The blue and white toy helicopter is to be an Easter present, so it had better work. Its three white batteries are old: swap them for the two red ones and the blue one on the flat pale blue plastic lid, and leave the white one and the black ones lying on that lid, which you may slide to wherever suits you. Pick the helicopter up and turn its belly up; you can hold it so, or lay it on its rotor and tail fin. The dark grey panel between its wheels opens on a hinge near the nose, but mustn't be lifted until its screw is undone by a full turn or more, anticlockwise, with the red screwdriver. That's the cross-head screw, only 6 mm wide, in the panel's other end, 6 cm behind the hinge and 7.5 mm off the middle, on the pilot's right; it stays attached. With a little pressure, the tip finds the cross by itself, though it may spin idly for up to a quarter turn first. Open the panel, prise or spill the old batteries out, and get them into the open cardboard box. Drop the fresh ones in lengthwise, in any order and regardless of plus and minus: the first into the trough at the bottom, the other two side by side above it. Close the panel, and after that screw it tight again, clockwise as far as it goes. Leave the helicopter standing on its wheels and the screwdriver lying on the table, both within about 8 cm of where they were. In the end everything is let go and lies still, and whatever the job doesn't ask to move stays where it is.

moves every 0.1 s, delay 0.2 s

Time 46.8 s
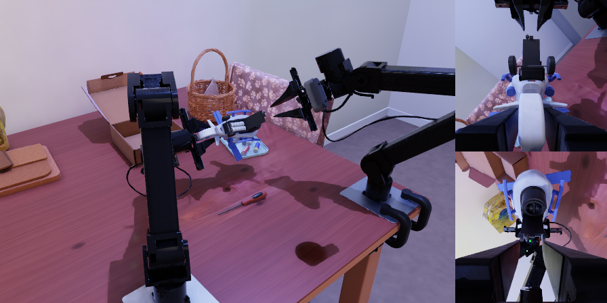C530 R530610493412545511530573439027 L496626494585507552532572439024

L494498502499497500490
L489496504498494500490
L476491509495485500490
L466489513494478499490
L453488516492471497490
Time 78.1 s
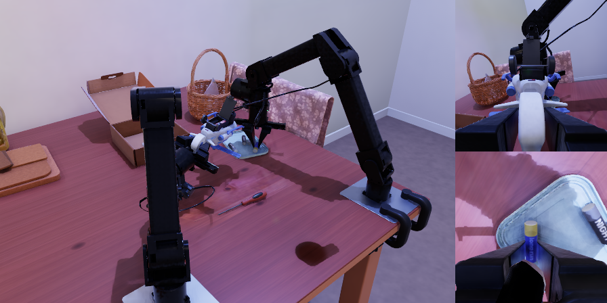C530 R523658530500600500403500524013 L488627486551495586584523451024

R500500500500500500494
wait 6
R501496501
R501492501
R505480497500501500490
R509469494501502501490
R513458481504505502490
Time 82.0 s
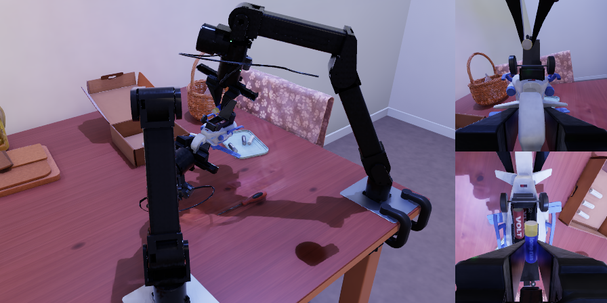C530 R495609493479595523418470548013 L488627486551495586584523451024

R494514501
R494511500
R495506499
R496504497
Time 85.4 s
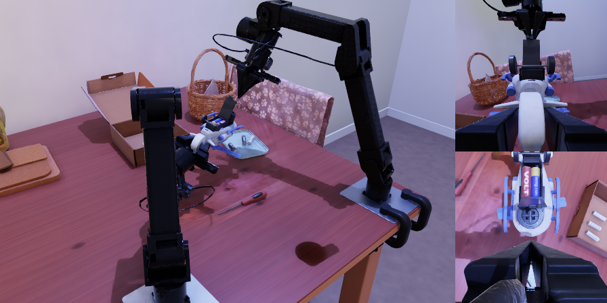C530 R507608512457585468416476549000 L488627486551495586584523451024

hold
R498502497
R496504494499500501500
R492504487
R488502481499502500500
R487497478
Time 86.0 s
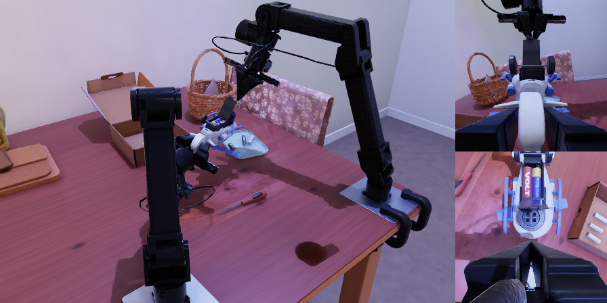C530 R506610510457584467416476548000 L488627486551495586584523451024

R488494479
R490492480
R490491479
R488494478
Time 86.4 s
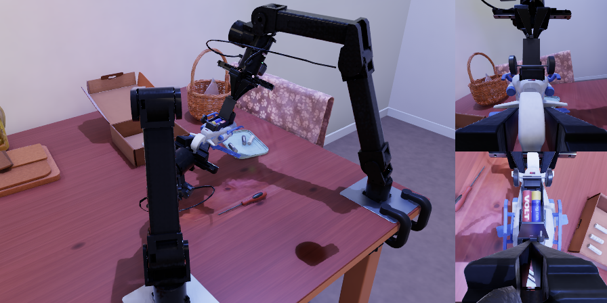C530 R502608501457584467416477549000 L488627486551495586584523451024

R486498478
R485504479
R485508481
R487511486
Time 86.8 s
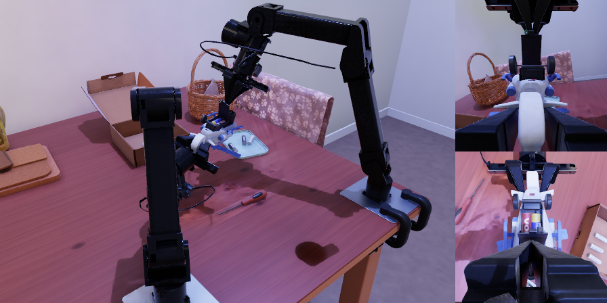C530 R497608494457585468416476549000 L488627486551495586584523451024

R489511490
R492510494
R495508497
R496508498
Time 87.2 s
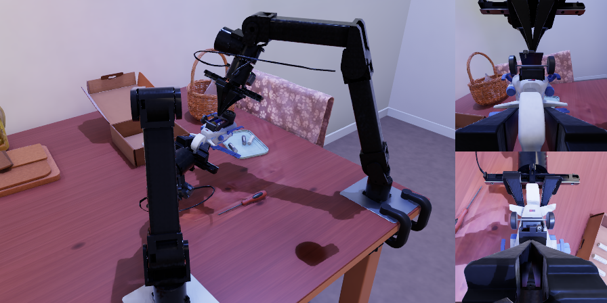C530 R494612490457584467416477549000 L488627486551495586584523451024

R497507499
R498505499
R498504500
R498503500 L500498499
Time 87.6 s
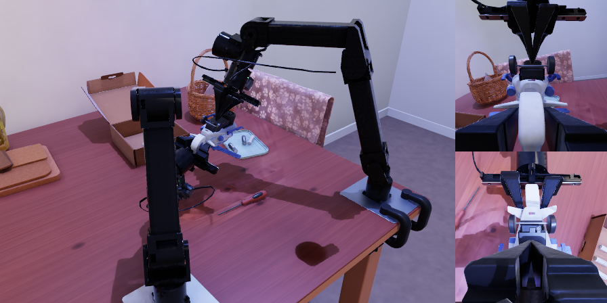C530 R492614489457584467417476550000 L488628486551496586584523451024

R499503499 L500498499
R499503499 L501498500
R500503500 L501498500
R500502500 L501498500
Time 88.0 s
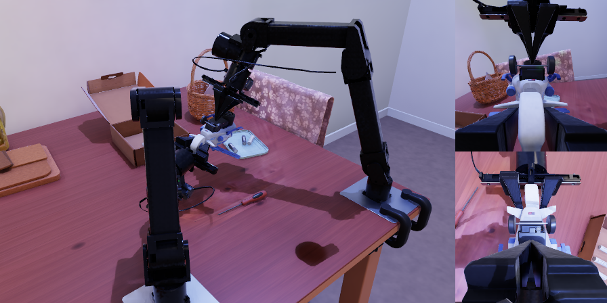C530 R492614489456584467417476550000 L487628486551496586584523451024

R500502499 L501498500
R500502499 L501498500
L500498500
L500498500
L501498500
L501498500
L500498500
L500498500
R501498500 L500498500
R502496500 L501498500
R506491499 L500498500
R510486498
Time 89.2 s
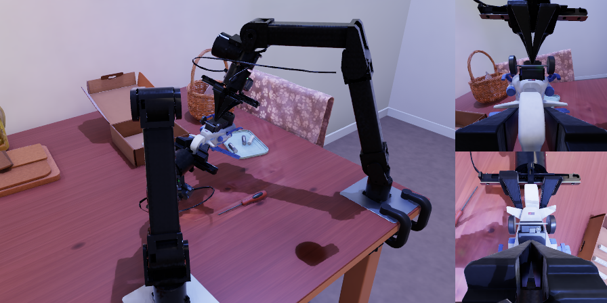C530 R492614489456584468417476550000 L487628486551496586584523451024

R518483494501498502500
R525482492502496504500 L498504501
R530490488506487511540 L497509501495498500490
R531498486509480516540 L497509501495499500490
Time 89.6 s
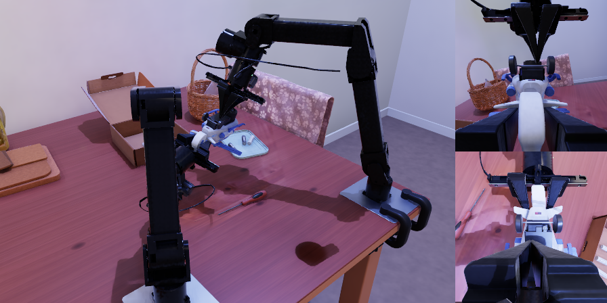C530 R497611487457584467416476549000 L489625486553492585583526451024

R528507485516470525535 L498507500496499500490
R524512485521463532516 L499504500
R519515486526458538505 L500502499
R515515487529457541500
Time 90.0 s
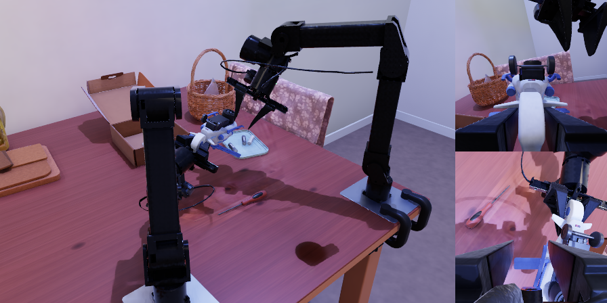C530 R510615479452580464412456520042 L488627486552495585584523451024

R511515488532458543500
R508514488534460544500
R504513489535462545500
R502512490536464545500
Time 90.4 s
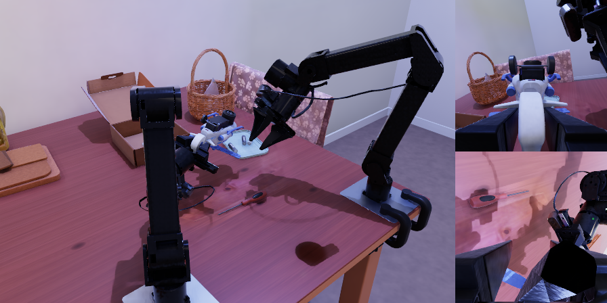C530 R520627472437566458451425455045 L488627486551496586584523451024

R498511491538466546500
R496511491539468547500
R493510492538472546500
R492510492536475544500
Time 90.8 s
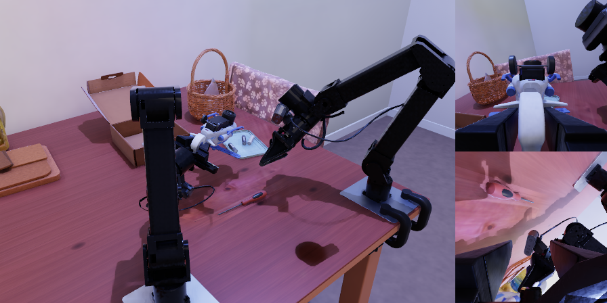C530 R522637468428552454506439421045 L488627486551496586584523451024

R493507494530481537500
R494505495524485531500
R495501498515491521500
R496499499509495514500
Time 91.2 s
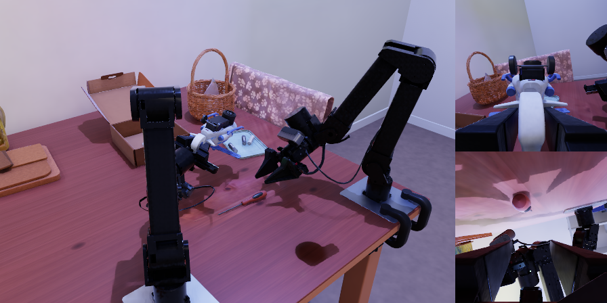C530 R522647464422537449550486414045 L488627486551496586584523451024

R497495501505497509500
R497493501502498506500
R498492501501498505500
R498492501501499504500
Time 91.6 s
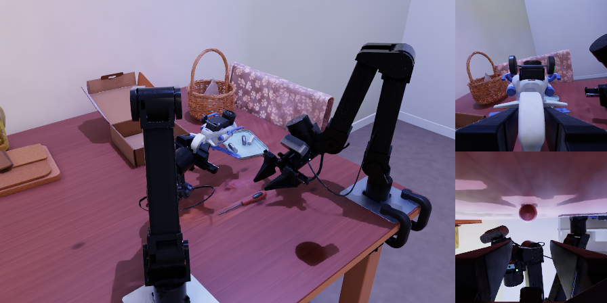C530 R521649464421534449554497416045 L488627486551496586584523451024

R498492501501499504500
R498493502501499503500
R499495501
R499497500
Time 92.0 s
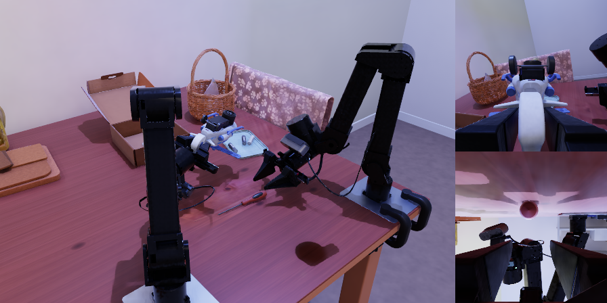C530 R521648464421532448554499416045 L488627486551496586584523451024

hold
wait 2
R499502500
R497505499
R495511497
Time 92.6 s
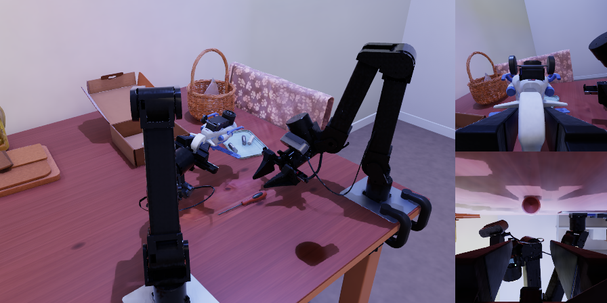C530 R521647464421532448555499416045 L488627486551496586584523451024

R492515497
R492517497
R493517498
R495513499
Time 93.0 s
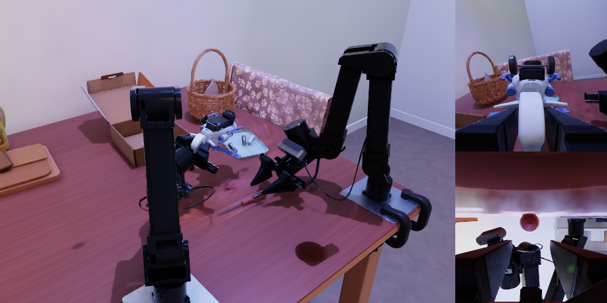C530 R519653462422532447556499417045 L488627486551496586584523451024

R497510500
R498506501500501501460
R499503501500501500460
R500501501500501500468
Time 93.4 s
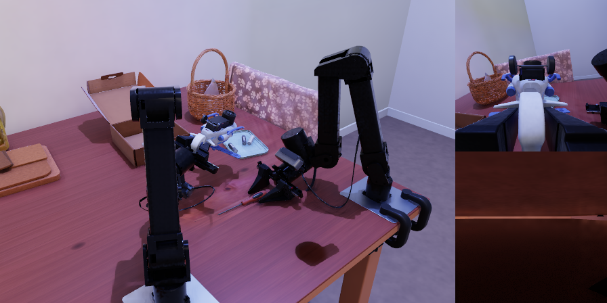C530 R518658461421531447556500417032 L488627486551496586584523451024

R500501501500501500483 L500500501
R500499501500501500483 L503502505502504505490
R500497501499501499483 L506503508503507509490
R500490501500501499490 L512505512507514517490
